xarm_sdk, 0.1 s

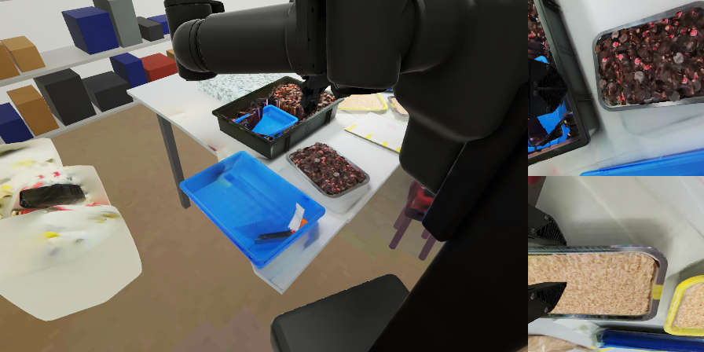R 510 -552 36, 67 -25 -70, 65 -24 72, 43. L 401 76 205, 28 2 -96, -7 100 0, 0. Camera -314 452 657, 70 -23 -67, -32 -95 0
right.set_servo_cartesian([509.9, -551.7, 36.1, 134.3, -0.1, 69.7])
right.set_gripper_position(336)
left.set_servo_cartesian([401.5, 75.7, 204.7, -179.9, 16.2, -175.8])
left.set_gripper_position(0)

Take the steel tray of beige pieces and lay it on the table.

right.set_servo_cartesian([492.9, -544.3, 46.3, 135.8, 0.0, 69.7])
right.set_gripper_position(342)
left.set_servo_cartesian([406.5, 63.2, 184.3, -180.0, 18.4, -173.3])
